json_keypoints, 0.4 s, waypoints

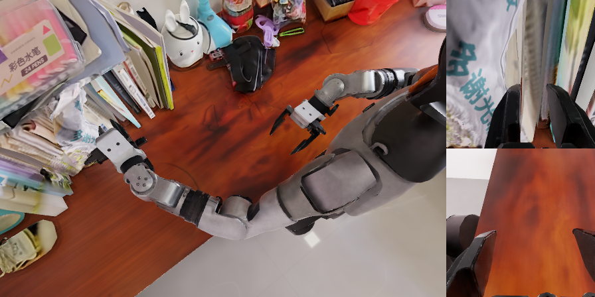R 131 60 62, -8 80 -60, 100 10 -1, 67. L 371 387 155, 99 1 -10, 1 -100 -1, 22. Camera 34 315 701, 25 -18 -95, -59 -81 0
{"right": {"points": [140.6, -35.9, 133.6, 87.6, 55.8, 62.4, 173.9, 64.1, 61.7]}, "left": {"points": [251.7, 385.7, 167.0, 371.2, 366.1, 154.5, 370.8, 407.8, 154.8]}}

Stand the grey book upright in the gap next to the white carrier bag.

{"right": {"points": [140.7, -35.5, 134.0, 88.0, 56.0, 62.6, 173.8, 64.4, 62.0]}, "left": {"points": [198.5, 382.5, 184.3, 318.0, 361.1, 174.8, 318.1, 403.3, 174.5]}}
